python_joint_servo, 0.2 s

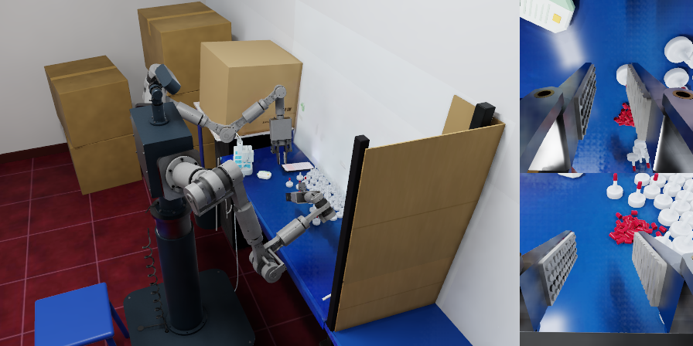R joints -75 95 101 -100 62 87 -58, 463 -69 95, 17 80 -58, 97 -23 -2, 43. L joints 15 115 -124 -65 7 125 -98, 512 190 103, -6 -28 -96, 98 -18 -1, 24. Camera -269 -1451 1275, 31 76 -56, 93 -38 0
right.servo_j([-1.302, 1.661, 1.769, -1.754, 1.076, 1.525, -1.011])
right.gripper.move(0.043)
left.servo_j([0.257, 2.002, -2.165, -1.143, 0.123, 2.188, -1.717])
left.gripper.move(0.024)

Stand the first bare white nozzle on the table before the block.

right.servo_j([-1.313, 1.657, 1.733, -1.731, 1.108, 1.463, -1.041])
right.gripper.move(0.045)
left.servo_j([0.272, 1.998, -2.120, -1.124, 0.062, 2.154, -1.760])
left.gripper.move(0.023)
